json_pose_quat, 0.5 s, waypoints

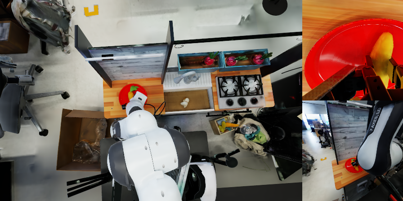R 537 150 28, 30 15 -94, -22 97 9, 22. Camera 385 40 1118, 14 -1 -99, -4 -100 0
{"arm": {"position": [0.537, 0.150, 0.028], "rotation": [0.161, -0.102, 0.980, 0.061], "gripper": 0.022}}

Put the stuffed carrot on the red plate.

{"arm": {"position": [0.541, 0.151, 0.024], "rotation": [0.169, -0.103, 0.979, 0.053], "gripper": 0.056}}
